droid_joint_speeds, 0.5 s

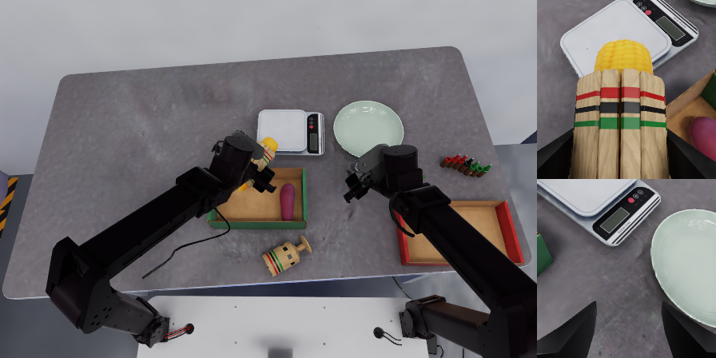R joints 13 77 44 -10 -8 -21, 358 -202 123, 66 30 -69, 54 -82 16, 48. L joints -38 95 68 -18 -9 9, 378 52 144, 62 -30 -72, -60 -78 -19, 58. Camera 0 -14 878, 41 4 -91, -2 -100 -5

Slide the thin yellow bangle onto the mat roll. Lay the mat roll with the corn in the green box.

[-0.09, 0.47, 0.67, -0.85, 0.12, -0.43, 0.64, 0.23, -0.10, -0.17, 0.03, 0.53, 0.77, 0.48]
